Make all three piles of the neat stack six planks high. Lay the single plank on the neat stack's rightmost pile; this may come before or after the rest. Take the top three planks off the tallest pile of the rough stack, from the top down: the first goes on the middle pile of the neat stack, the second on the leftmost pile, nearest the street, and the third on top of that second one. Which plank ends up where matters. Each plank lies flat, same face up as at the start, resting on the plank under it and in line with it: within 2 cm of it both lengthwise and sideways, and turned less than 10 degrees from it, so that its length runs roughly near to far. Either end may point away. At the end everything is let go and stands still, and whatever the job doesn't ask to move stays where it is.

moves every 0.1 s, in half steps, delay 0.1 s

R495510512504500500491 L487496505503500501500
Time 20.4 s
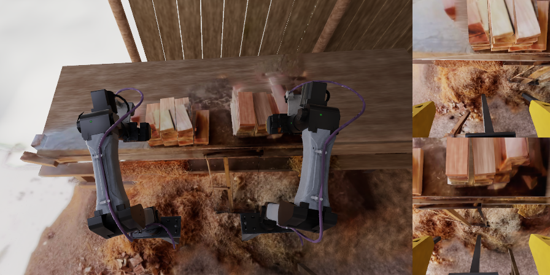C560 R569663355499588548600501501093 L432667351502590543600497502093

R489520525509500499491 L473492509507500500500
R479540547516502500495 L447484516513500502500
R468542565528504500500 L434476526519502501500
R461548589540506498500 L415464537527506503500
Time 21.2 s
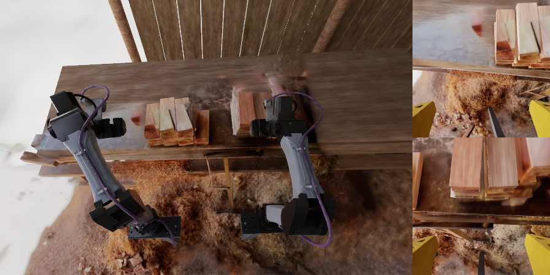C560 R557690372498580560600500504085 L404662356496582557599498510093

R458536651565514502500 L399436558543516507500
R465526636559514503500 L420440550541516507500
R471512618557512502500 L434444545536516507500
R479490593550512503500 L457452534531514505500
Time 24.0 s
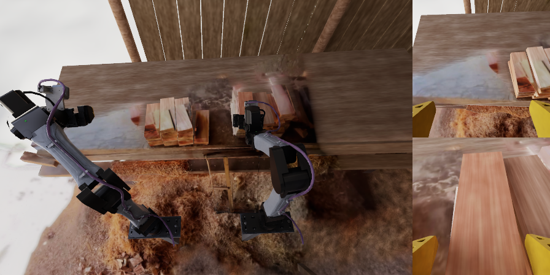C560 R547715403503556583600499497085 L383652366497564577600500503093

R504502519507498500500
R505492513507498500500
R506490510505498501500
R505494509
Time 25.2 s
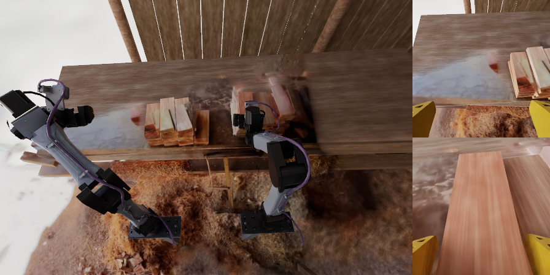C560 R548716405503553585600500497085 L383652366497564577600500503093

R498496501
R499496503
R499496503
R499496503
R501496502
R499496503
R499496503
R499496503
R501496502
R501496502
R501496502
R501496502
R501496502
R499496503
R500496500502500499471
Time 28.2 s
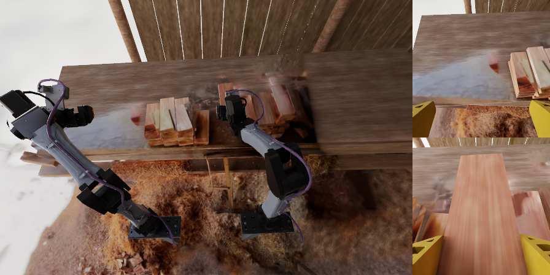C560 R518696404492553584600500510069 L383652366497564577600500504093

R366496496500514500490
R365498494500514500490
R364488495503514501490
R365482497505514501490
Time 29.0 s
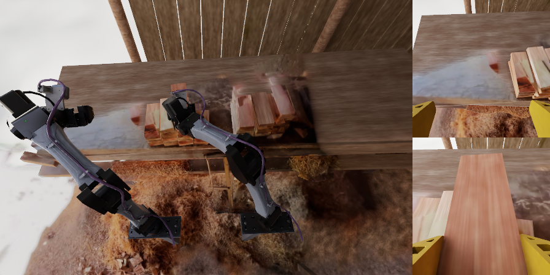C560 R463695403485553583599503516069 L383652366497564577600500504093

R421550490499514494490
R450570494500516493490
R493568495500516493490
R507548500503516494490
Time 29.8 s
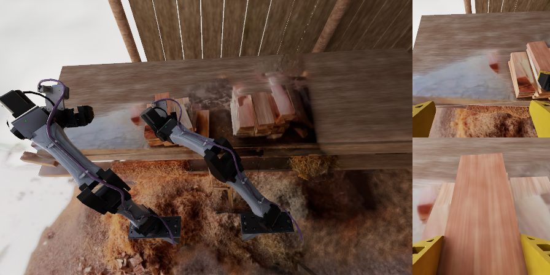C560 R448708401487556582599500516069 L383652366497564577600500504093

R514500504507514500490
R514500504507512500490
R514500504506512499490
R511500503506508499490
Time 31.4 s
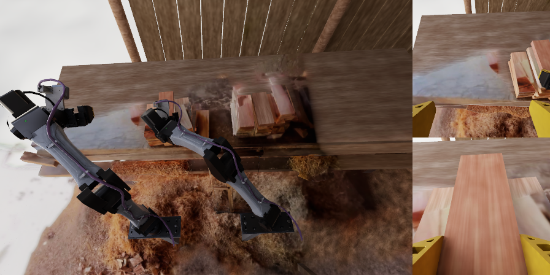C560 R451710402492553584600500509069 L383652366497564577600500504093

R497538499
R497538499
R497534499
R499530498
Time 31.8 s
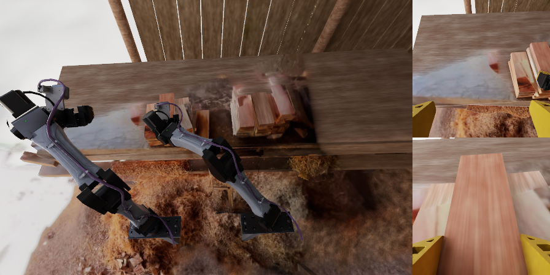C560 R451713402492553585600500509069 L383652366497564577600500504093

R499522498
R499520498
R499518498
R499518498
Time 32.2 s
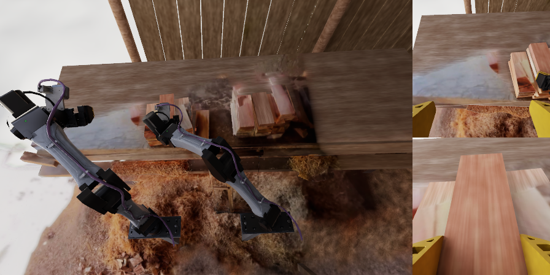C560 R451714402492552585600501509069 L383652366497564577600500504093

R501518497
R501518497
R501514497
R499508498
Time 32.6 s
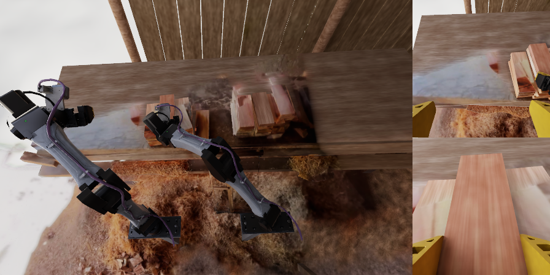C560 R451715402492553585600500509069 L383652366497564577600500504093

R499508498
R499508498
R499508498
R499508498
R499508498
R499508498
R499508498
R499508498
R499508498
R499508498
R499508498
R499508498
R500506500
R499506498
R499506498
R500506500
R500506500
R499506498497498499514
R499506498497498499511
R501504497497498499508
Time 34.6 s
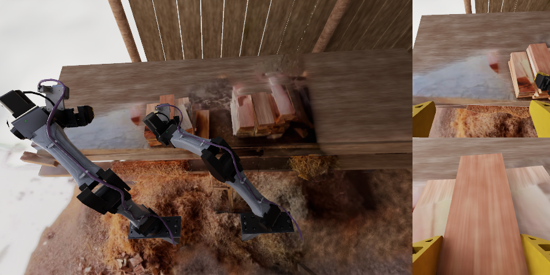C560 R451716402493552585600500509080 L383652366497564577600500504093

R501494497
R501494497
R501494497
R502480496
R502464496
R502440496
R501414495
R509390495
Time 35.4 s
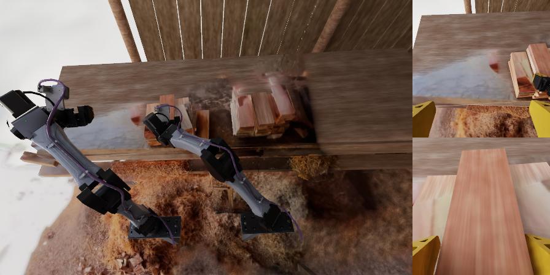C560 R450715402492555583599498511080 L383652366497564577600500504093

R513374495
R536378486506502503500
R552372477512504505500
R576370468518504508500
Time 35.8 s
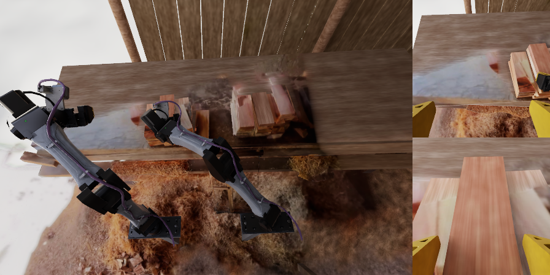C560 R453710400493557582599496511080 L383652366497564577600500504093

R589374467522506510500
R604394468528508512500
R613410472532508512500
R634428476535510512500
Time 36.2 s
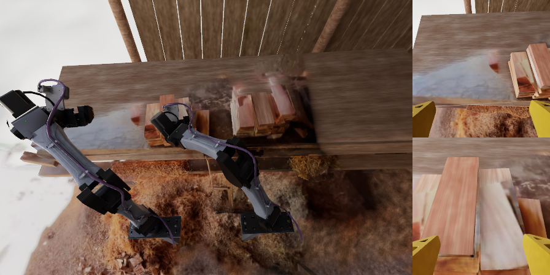C560 R468705390493557582599495511080 L383652366497564577600500504093

R644434486537510513500
R654428504546514515500
R656422514553514516500
R653418521556512517500
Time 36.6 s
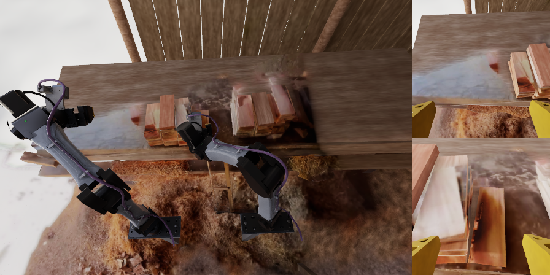C560 R495709385498550587600494506080 L383652366497564577600500504093

R649418523556510514500
R646416525559508515500
R642418522561504514500
R631426519553500511500
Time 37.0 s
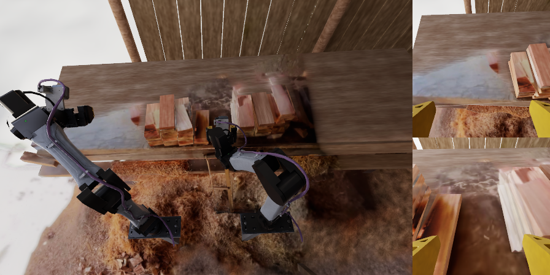C560 R523712386505537593600495497080 L383652366497564577600500504093

R619430519547496510500
R592430519542492508500
R571436515536490507500
R541442511533488504500
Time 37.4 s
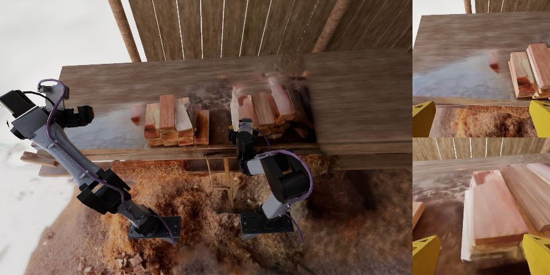C560 R544713388508528596600498492080 L383652366497564577600500504093

R526450508527490503500
R508456507523490500500
R501460506518494499500
R499462505515496498500
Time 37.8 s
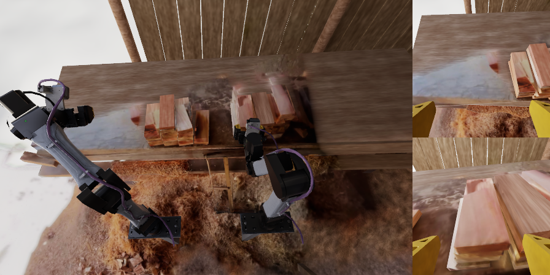C560 R547711388504523597600500496080 L383652366497564577600500504093

R500462504515498498500
R500464504515498498500
R502464503515498498500
R502468503512500497500
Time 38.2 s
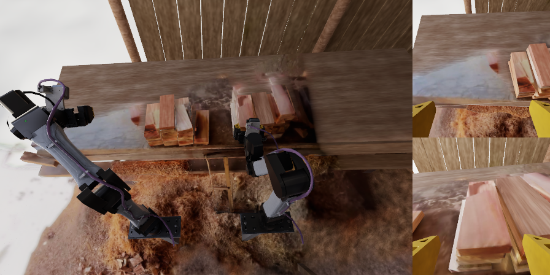C560 R547710389503521598600500497080 L383652366497564577600500504093

R503476501509500499500
R503484501
R502488499
R502490499
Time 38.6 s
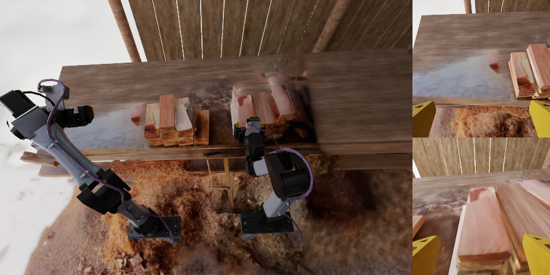C560 R547708389503518598600500497080 L383652366497564577600500504093

R500492500
R500492500
R500496500
hold
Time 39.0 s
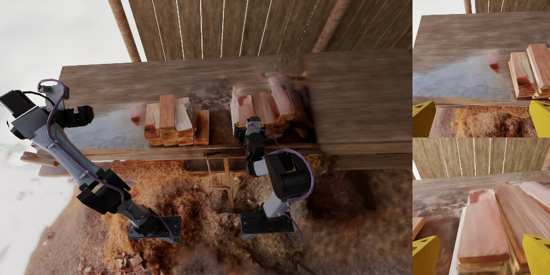C560 R547707389503517599600500497080 L383652366497564577600500504093

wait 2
R500504500
R501508502
R502522503
R504534507
R503554512
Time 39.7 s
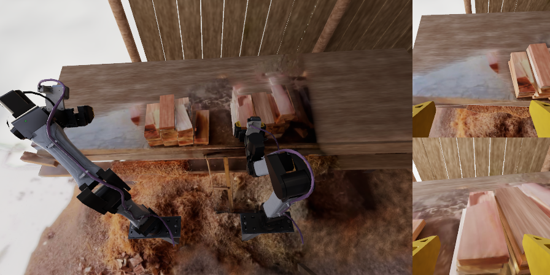C560 R547707389503515599600500497080 L383652366497564577600500504093

R501568518496498500500
R500560523
R498542529
R497516534505498501500
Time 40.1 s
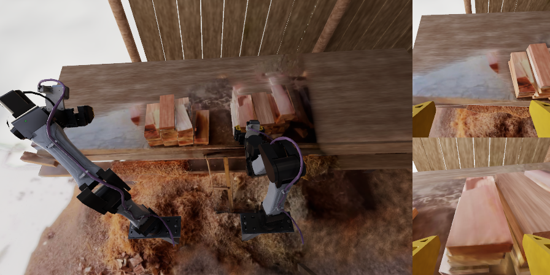C560 R548718391503521598600499497080 L383652366497564577600500504093

R495502540507498500500
R496498533507498500500
R495504524
R496510516
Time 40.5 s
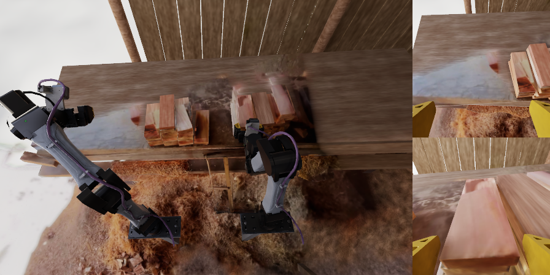C560 R548718394502517598600500498080 L383652366497564577600500504093

R496510514
R496508514
R498510513
R498510513
R499508510
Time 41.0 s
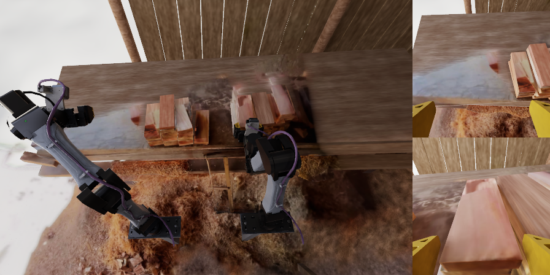C560 R548718395502517599600500498080 L383652366497564577600500504093

R499504505
hold
hold
hold
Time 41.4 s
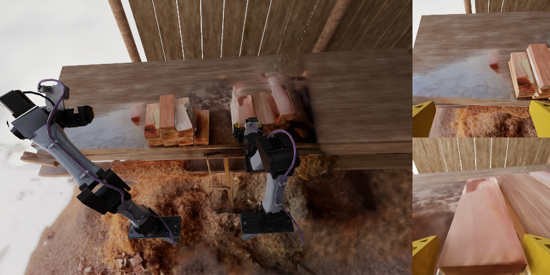C560 R548719396502517599600500498080 L383652366497564577600500504093

hold
R500500500500500500475
R500500500500500500475
R500500500500500500487
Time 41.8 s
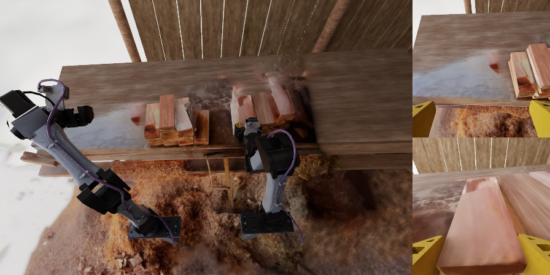C560 R548719396502517599600500498069 L383652366497564577600500504093

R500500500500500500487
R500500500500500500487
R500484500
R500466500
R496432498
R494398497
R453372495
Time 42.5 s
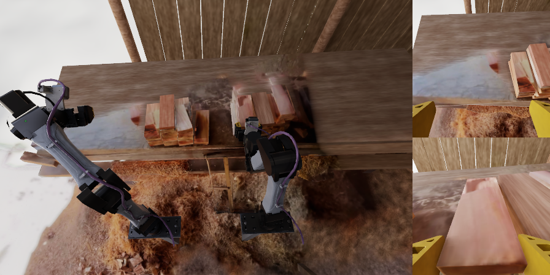C560 R548715395502520598600499498069 L383652366497564577600500504093

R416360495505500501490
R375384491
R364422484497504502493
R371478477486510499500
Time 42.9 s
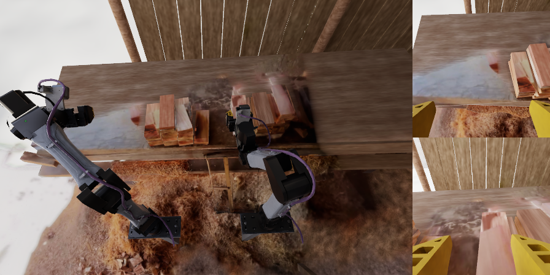C560 R526691396493510599600501507056 L383652366497564577600500504093

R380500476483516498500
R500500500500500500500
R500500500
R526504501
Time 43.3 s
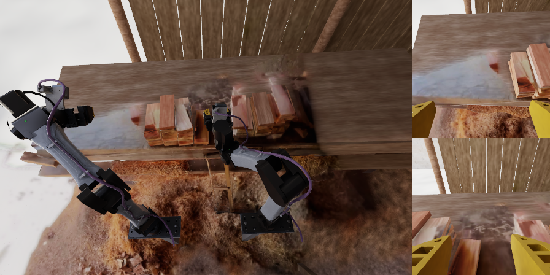C560 R516689396492512599600501507056 L383652366497564577600500504093

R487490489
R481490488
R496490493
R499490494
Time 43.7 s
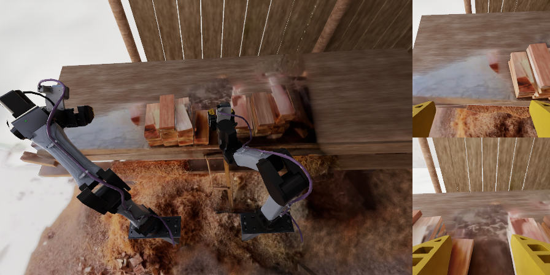C560 R514689395491512599600501509056 L383652366497564577600500504093

R497490495
R511500491501502502530
R525508491498504501530
R552528486498506501516
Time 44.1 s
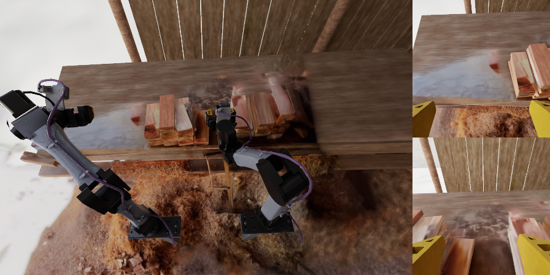C560 R513689395490511599600501510085 L383652366497564577600500504093

R571546480496508500500
R594560476496510500500
R596556475497510502500
R583546476499506503500
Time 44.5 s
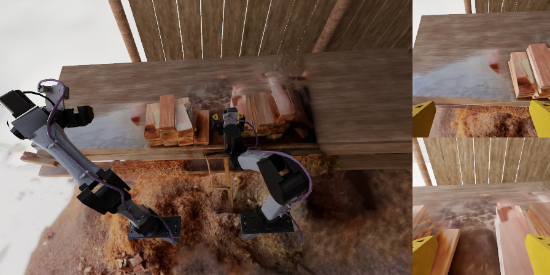C560 R526700392498517599600499502086 L383652366497564577600500504093

R570536478502504503500
R549524481
R535522485502498503500
R518520487
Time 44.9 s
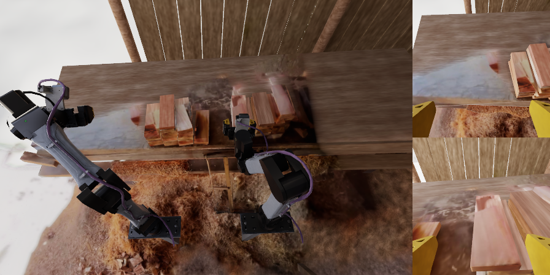C560 R536703390502516599600500498086 L383652366497564577600500504093

R508518491
R504522491
R504524491495496499500
R506526490493498500500
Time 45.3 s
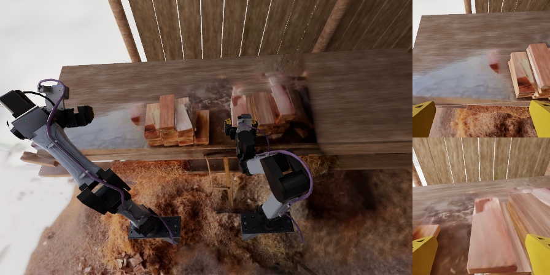C560 R537702390501513599600501498086 L383652366497564577600500504093

R506528490493498500500
R505524493495498499500
R502516496
R501506497
